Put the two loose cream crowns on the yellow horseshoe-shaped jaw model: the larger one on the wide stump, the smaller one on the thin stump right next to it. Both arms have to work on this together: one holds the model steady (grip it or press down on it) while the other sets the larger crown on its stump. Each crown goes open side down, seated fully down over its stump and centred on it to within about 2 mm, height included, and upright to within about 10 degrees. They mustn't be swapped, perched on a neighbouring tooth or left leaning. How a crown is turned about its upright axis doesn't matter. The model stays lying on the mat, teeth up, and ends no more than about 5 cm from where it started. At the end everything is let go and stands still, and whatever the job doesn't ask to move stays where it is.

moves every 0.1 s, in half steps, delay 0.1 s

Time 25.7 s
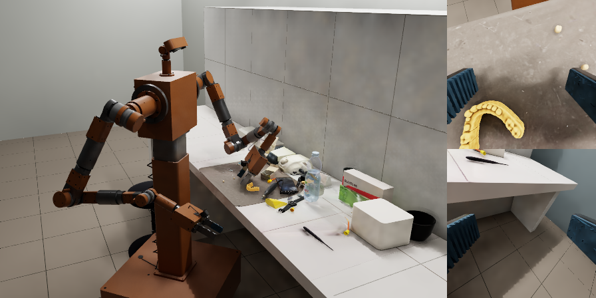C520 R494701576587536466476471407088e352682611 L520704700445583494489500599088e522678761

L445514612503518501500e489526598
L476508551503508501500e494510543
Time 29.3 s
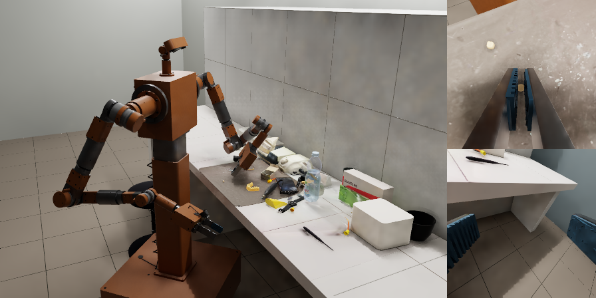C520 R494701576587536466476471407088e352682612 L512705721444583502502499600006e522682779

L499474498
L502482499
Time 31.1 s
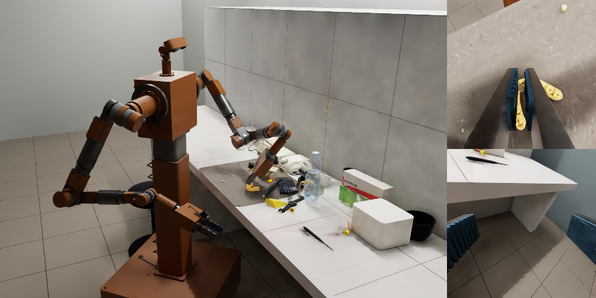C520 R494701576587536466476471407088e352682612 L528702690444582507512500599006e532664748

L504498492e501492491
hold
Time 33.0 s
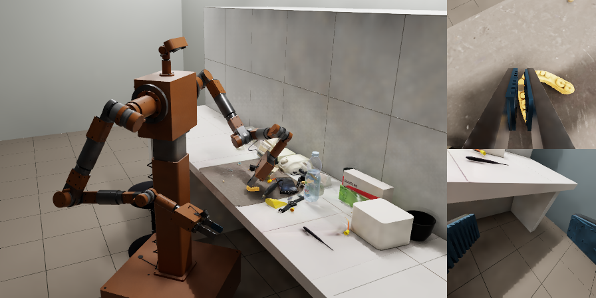C520 R494701576587536466476471407088e352682612 L530704687445583507513500599006e532662746

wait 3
L500502500
L500504500
L500504500
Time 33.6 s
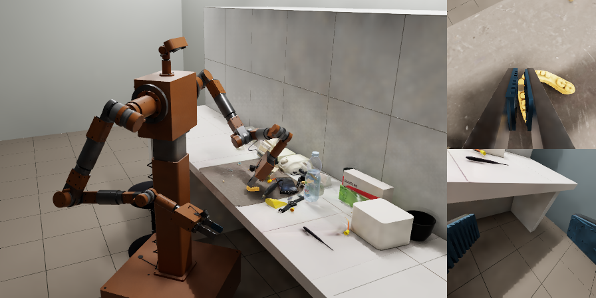C520 R494701576587536466476471407088e352682612 L530705687445583507513500599006e532662746

L498504501
L498504501
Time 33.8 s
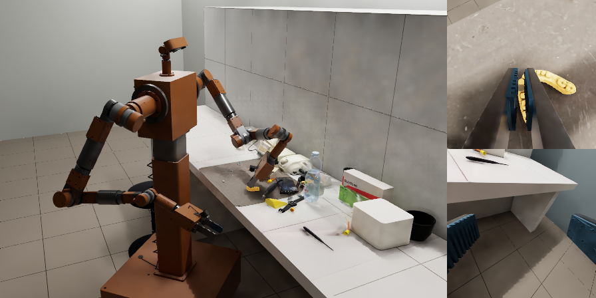C520 R494701576587536466476471407088e352682612 L530705687444583507513500599006e532662746

L500506500
L500506500
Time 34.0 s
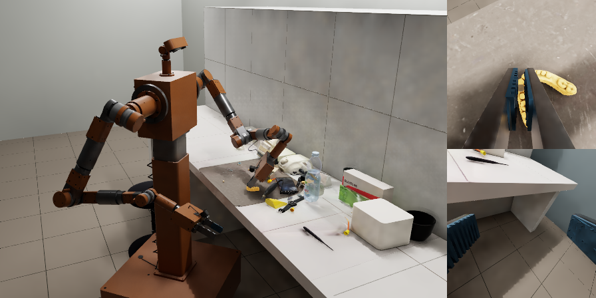C520 R494701576587536466476471407088e352682612 L530706687444583507513500599006e532662746

L500504500
hold
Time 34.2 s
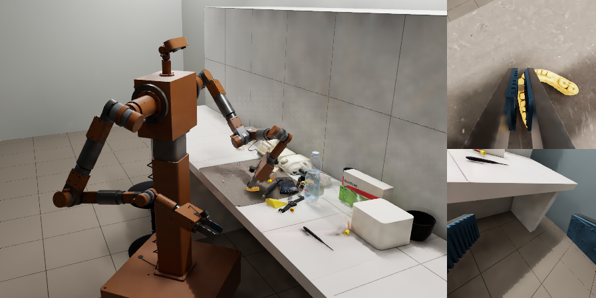C520 R494701576587536466476471407088e352682612 L530706687445583507513500599006e531663746

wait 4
L500502500500502500514
L500502500500502500505
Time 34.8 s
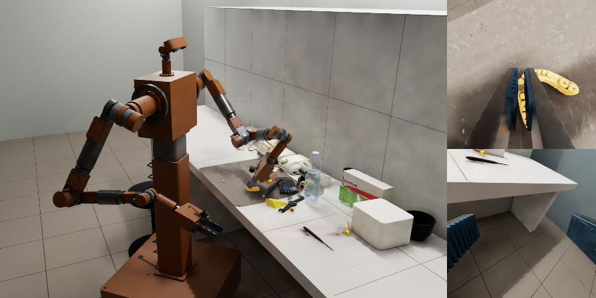C520 R494701576587536466476471407088e352682612 L530706687445583507513500599009e532663746

hold
hold
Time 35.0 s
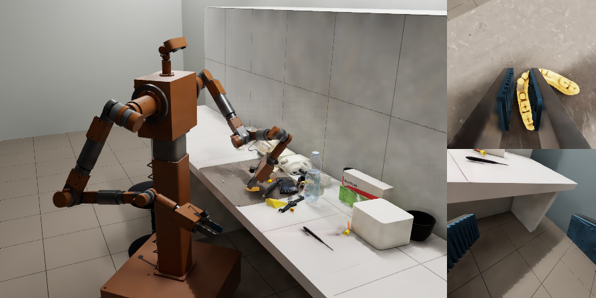C520 R494701576587536466476471407088e352682612 L530706687445583508514500599014e532662746

hold
hold
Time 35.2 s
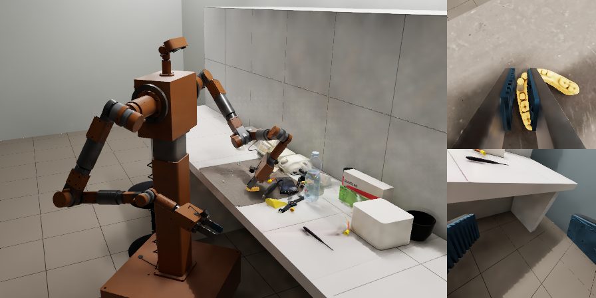C520 R494701576587536466476471407088e352682612 L530706687445583508514500599011e532662746

hold
L500488500
L500476500
L502474499498500501505
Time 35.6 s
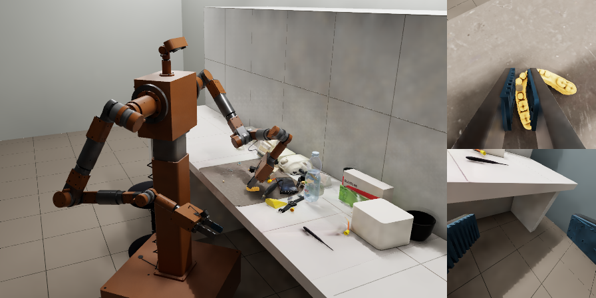C520 R494701576587536466476471407088e352682612 L530706688445583509514499599011e532662746

L502474499500500500505
L500474500
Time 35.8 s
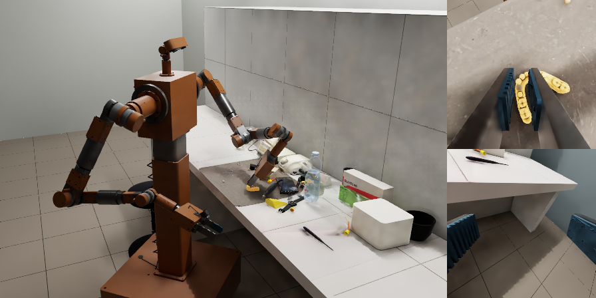C520 R494701576587536466476471407088e352682612 L530704688444583508514499599013e532662746

L500474500
L500474500
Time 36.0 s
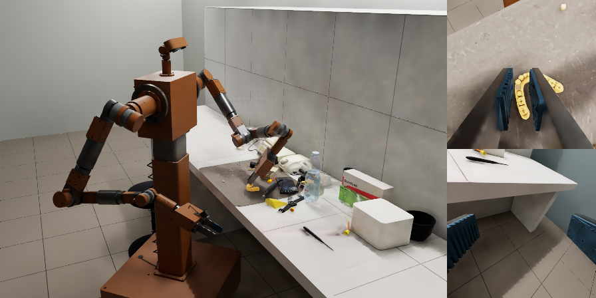C520 R494701576587536466476471407088e352682612 L530700688445583509513498599015e533661745

L501474497
L501486497
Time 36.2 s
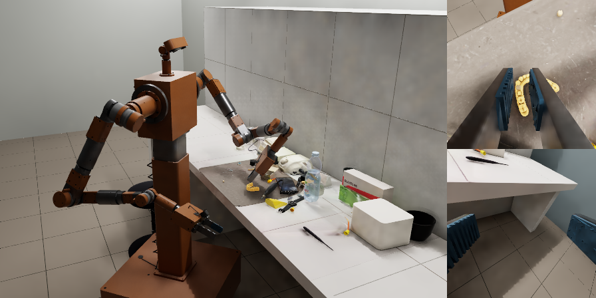C520 R494701576587536466476471407088e352682612 L530697688445583509513498599015e533660745

hold
hold
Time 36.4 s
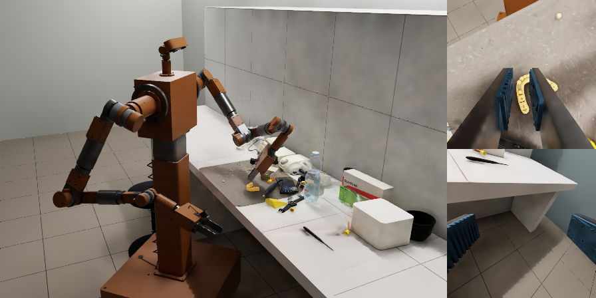C520 R494701576587536466476471407088e352682612 L530696688445583509513499599015e533659745

hold
L497504503500498500500e498508507
L491512510499492498500e494522519
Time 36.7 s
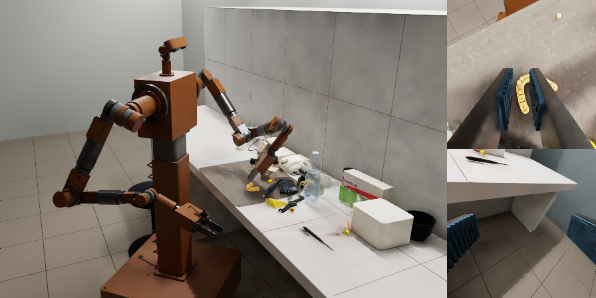C520 R494701576587536466476471407088e352682612 L530696688445583508513499599015e533660745

L483524517499486496500e488538536
L473532525500480496500e481552552
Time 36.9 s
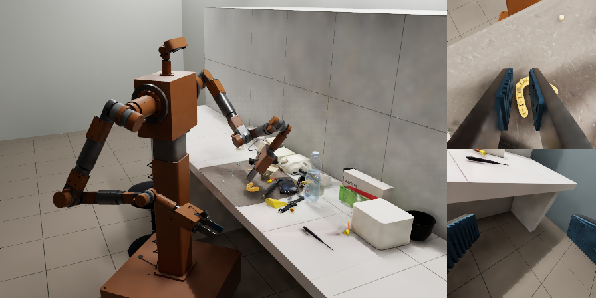C520 R494701576587536466476471407088e352682612 L529697689445584506509499600015e532663747

L459536534500476496500e473560565
L448536543499474498500e466566576
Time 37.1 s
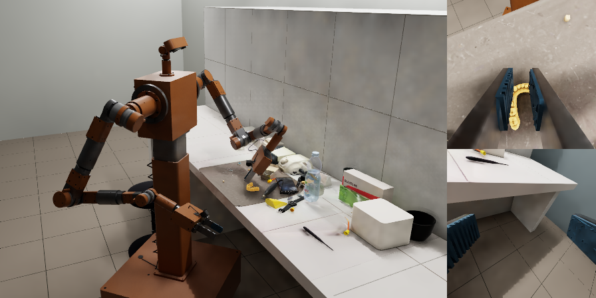C520 R494701576587536466476471407088e352682612 L525701691447585501500499600015e530668753

L435534550500474500500e460564583
L426526553500474500500e455560585
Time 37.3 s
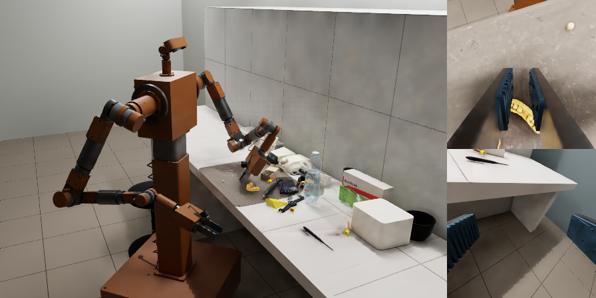C520 R494701576587536466476471407088e352682612 L519704696448585495490500599015e526675762

L422516554499476503500e453552581
L425510551500480504500e456542576
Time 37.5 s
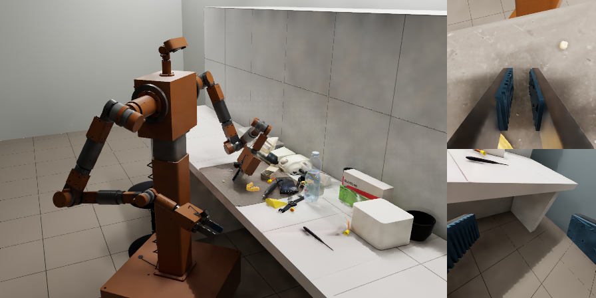C520 R494701576587536466476471407088e352682612 L511706701448585489480500598015e521681771

L432504547500484506500e462532563
L446498537500488506500e467524550
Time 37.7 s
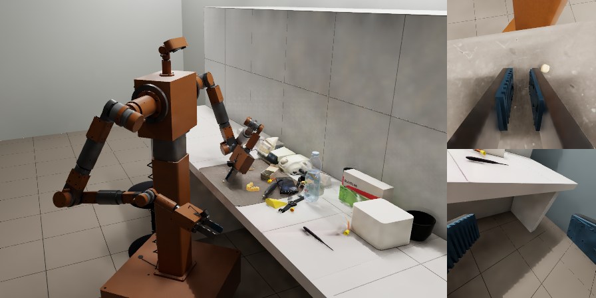C520 R494701576587536466476471407088e352682612 L503707707448584485473500596015e517685778

L468498523499492503500e481512528
L488500509e492506512
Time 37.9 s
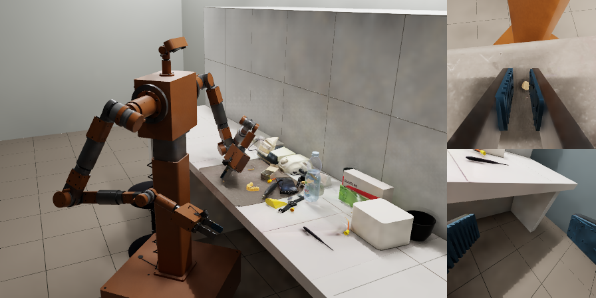C520 R494701576587536466476471407088e352682612 L498706710447583483469499595015e514687783

hold
hold
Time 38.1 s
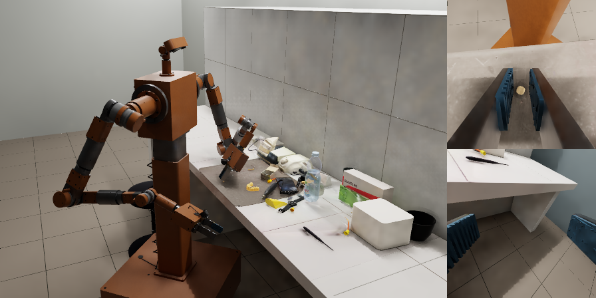C520 R494701576587536466476471407088e352682612 L497706711447583482468500595015e513688784

hold
hold
R500500500500500500460 L500504500
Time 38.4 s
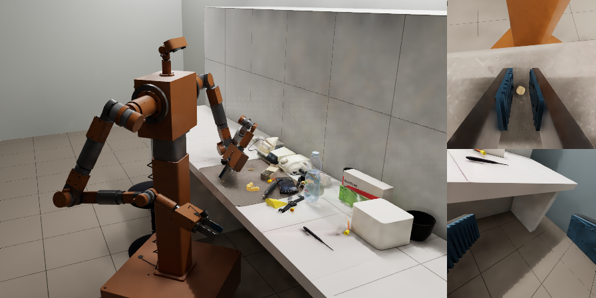C520 R494701576587536466476471407088e352682612 L497706711447583482468500595015e513688784

R500500500500500500460 L502506499
R500500500500500500466 L503506501
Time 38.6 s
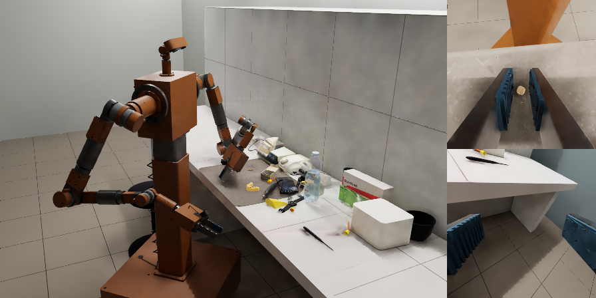C520 R494701576587536466476471407078e352682612 L497707711447583482468500595015e513688784

R500500500500500500478 L501506502
R500500500500500500490 L501504502
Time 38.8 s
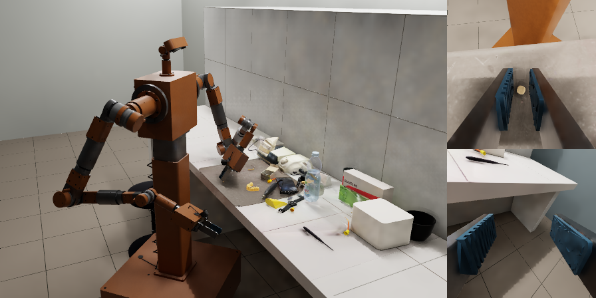C520 R494701576587536466476471407051e352682612 L497707711447583482468500595015e513688785

L503504501
L502504499
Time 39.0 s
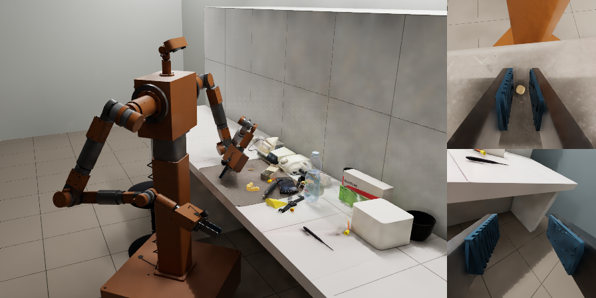C520 R494701576587536466476471407046e352682612 L497707711447583482468500595015e513688785

R500500500500500500460 L500504500
R500500500500500500460 L500504500
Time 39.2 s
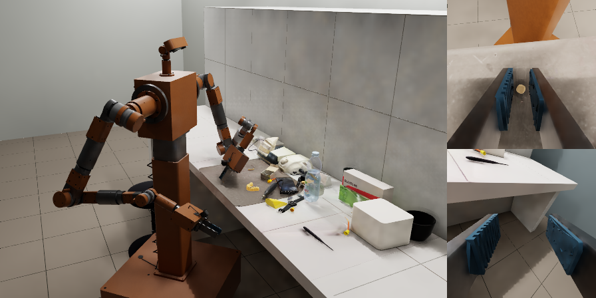C520 R494701576587536466476471407040e352682612 L497708711447583482468500595015e513688785

R500500500500500500465 L500504500
R500500500500500500478 L498504501
